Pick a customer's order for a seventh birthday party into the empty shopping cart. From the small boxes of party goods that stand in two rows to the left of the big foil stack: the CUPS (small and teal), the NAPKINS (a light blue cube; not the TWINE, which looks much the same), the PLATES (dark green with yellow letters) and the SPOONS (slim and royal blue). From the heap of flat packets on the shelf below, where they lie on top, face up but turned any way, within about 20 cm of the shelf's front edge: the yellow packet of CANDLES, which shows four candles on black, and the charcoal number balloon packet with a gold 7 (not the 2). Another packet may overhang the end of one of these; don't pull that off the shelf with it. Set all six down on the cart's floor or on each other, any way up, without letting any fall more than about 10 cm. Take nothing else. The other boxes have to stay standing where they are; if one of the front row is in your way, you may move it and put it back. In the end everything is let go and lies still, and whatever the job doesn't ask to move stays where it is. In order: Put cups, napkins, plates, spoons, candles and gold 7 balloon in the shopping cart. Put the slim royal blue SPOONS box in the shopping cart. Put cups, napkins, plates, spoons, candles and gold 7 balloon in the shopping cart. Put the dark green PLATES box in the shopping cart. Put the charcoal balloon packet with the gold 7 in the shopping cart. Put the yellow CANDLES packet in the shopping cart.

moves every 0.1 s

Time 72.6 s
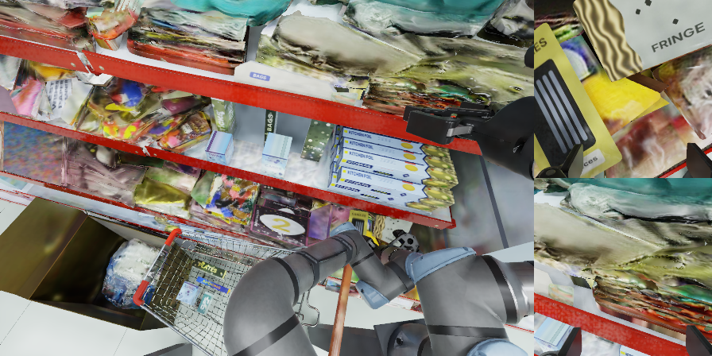C559 R570561319491554584599498512088 L612722304506593537570522432087

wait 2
L497500502500496500500
L494501504499493501500
L487504509498484502500
L481506513497476504500
L474505519495469504500
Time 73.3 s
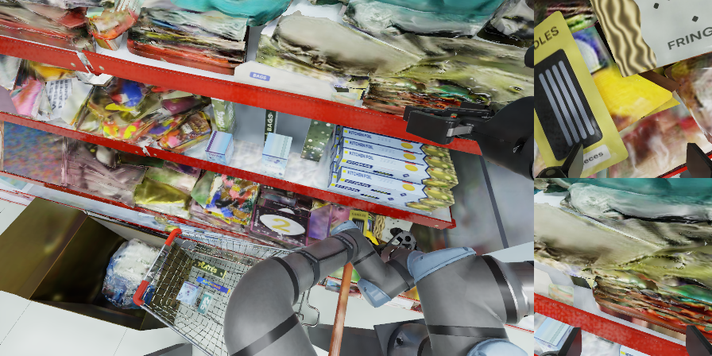C559 R570561319491554584599498512088 L610723305501593536576523440087

L470504522494464504500
L472502520493466501500
L476501518493470497500
L484503515493477489500
L490504512493482482500
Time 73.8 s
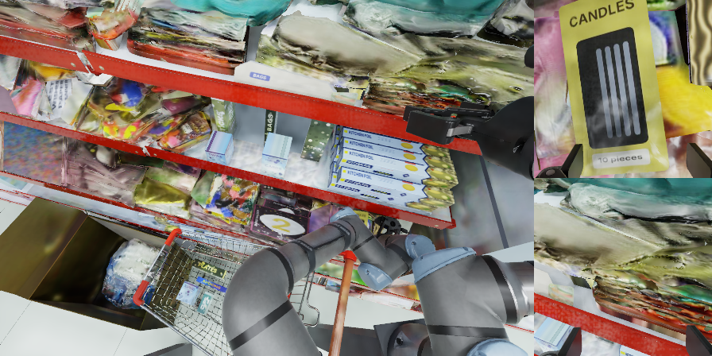C559 R570561319491554584599498512088 L602724310491596528592518465087

L496502512495487481500
L499501512496490481500
L501499513499494486500
L502498514501496491500
L503497512502498494460
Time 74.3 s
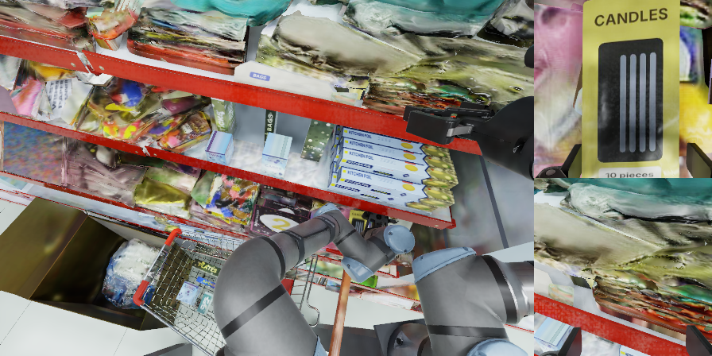C559 R570561319491554584599498512088 L602726314505597525597502474087

L502497509501499497460
L502497506501500498460
L501497504
L500496501501499499460
L500495499502498499460
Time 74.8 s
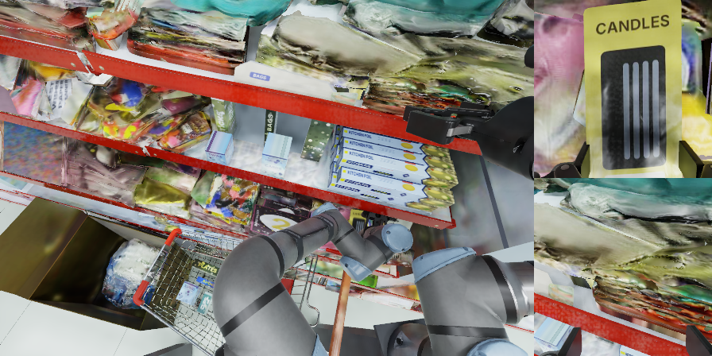C559 R570561319491554584599498512088 L602725315506596526597500475074

L500495499502498499460
L500494499
L501495499
L501496499
L501497500
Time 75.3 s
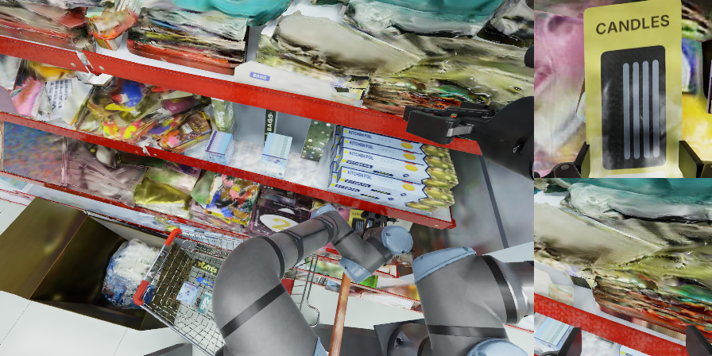C559 R570561319491554584599498512088 L602725315507596527597500476074

L501497500
L501497500
L501498500
hold
hold
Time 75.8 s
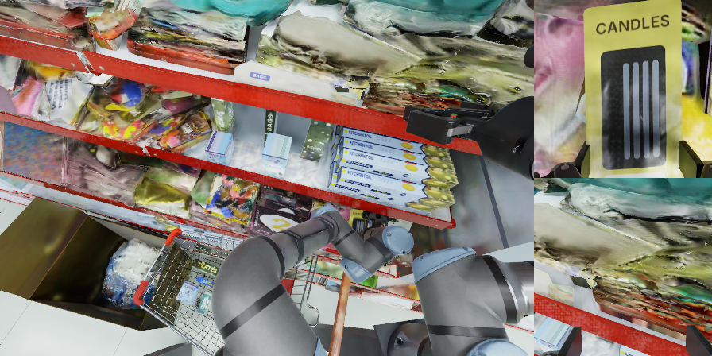C559 R570561319491554584599498512088 L602724315507596528597500477074

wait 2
L505501494499499499490
L509502488499498497490
L517502480500499496490
L523504473501500496490
L528503471507505497490
L532503469511510498490
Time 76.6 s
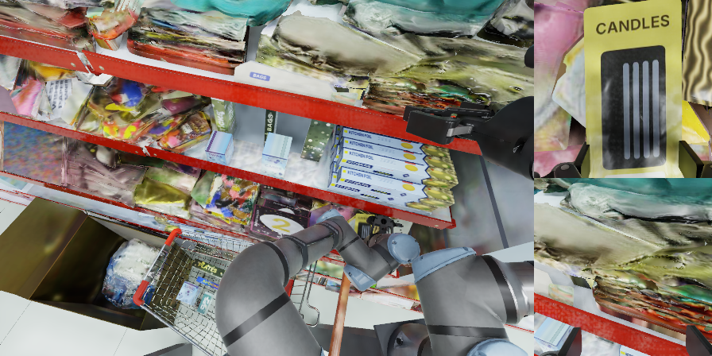C559 R570561319491554584599498512088 L608723309510595529597497476074

L528497477514515498490
L524491484515519498490
L516481495516524496490
L508473502515528495490
L496463511514526494490
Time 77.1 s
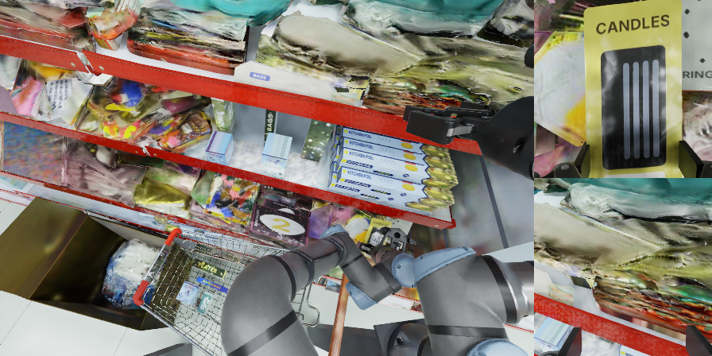C559 R570561319491554584599498512088 L614720305521589540590498456074

L485456516513522494490
L464453523511513495490
L447451527509505496490
L428455526505502498490
L415460524
